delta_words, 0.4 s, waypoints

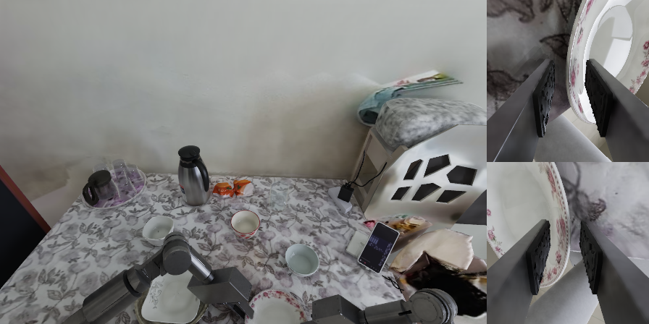R 183 766 229, -59 80 12, 77 60 -20, 23. L 10 767 273, 58 79 -21, 77 -61 -19, 23. Base. Camera 798, 0 61 79, 100 0 0

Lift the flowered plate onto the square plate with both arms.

R left 2 down 2 tipaway 0 close 18 L right 2 down 1 near 1 tipright 1 close 18 B500500500
